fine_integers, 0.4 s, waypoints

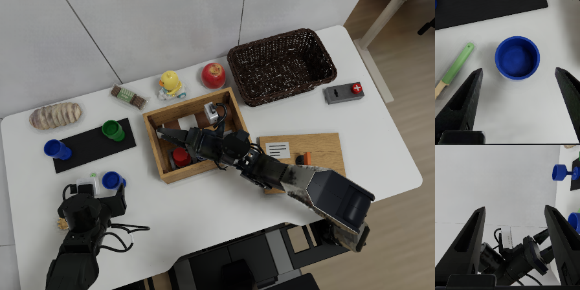R 370 62 213, 57 82 2, 4 -1 -100, 54. L 314 253 99, 69 -12 -71, -17 -99 0, 67. Camera 132 9 855, 26 -9 -96, -31 -95 0
36986,6230,21303,-15123,4352,-5067,5356,31409,25306,9871,28375,-2393,11690,6721

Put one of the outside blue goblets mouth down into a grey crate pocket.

36988,6232,21289,-15122,4369,-5083,5380,32678,25060,7241,28380,-2380,11696,6804
